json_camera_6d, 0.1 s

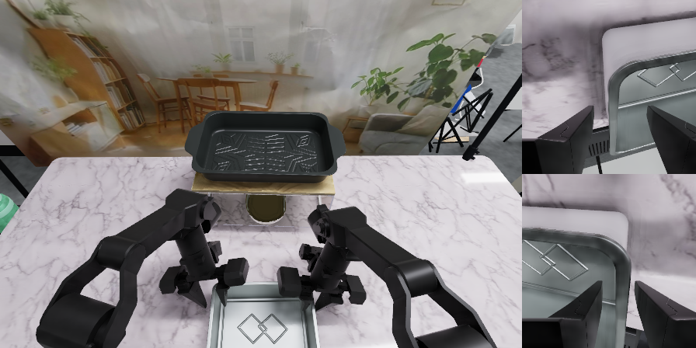R 111 297 630, -24 85 46, 97 18 18, 25. L -103 282 620, 24 92 31, 96 -18 -19, 43. Camera 721, -1 -68 -73
{"right": {"position": [0.111, 0.297, 0.630], "rotation": [-0.067, -0.490, 0.869, 0.968, 0.179, 0.175], "gripper": 0.025}, "left": {"position": [-0.103, 0.282, 0.620], "rotation": [0.120, -0.350, 0.929, 0.964, -0.183, -0.193], "gripper": 0.043}}

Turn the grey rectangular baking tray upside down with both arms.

{"right": {"position": [0.111, 0.296, 0.631], "rotation": [-0.106, -0.358, 0.928, 0.969, 0.174, 0.178], "gripper": 0.025}, "left": {"position": [-0.103, 0.294, 0.628], "rotation": [0.126, -0.307, 0.943, 0.964, -0.187, -0.190], "gripper": 0.045}}
